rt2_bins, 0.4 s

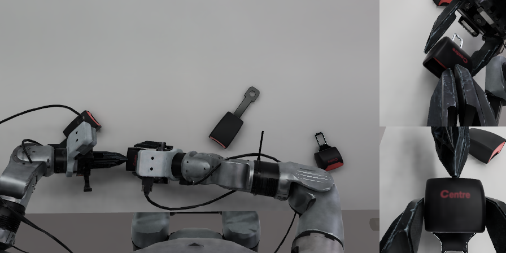R 181 122 49, 11 86 -50, 99 -10 5, 52. L 182 151 69, 2 -90 -43, -80 -27 53, 0. Camera 167 1 721, 13 1 -99, -1 -100 -1

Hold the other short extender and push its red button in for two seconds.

0 128 127 127 128 128 128 221 128 124 127 128 128 128 255
